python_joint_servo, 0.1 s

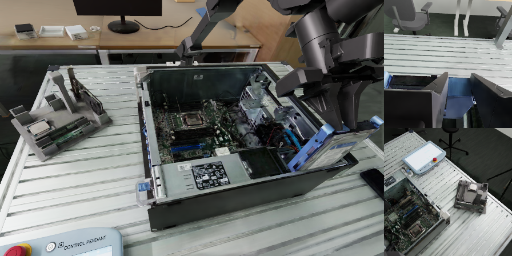R joints 54 128 132 -34 9 5, 395 491 295, 63 60 -49, 69 -73 0, 22. Camera 710 349 483, -63 -24 -74, -47 87 13
arm.servo_j([0.938, 2.235, 2.304, -0.589, 0.158, 0.088])
arm.gripper.move(0.022)

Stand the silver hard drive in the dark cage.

arm.servo_j([0.938, 2.241, 2.213, -0.517, 0.165, 0.095])
arm.gripper.move(0.009)
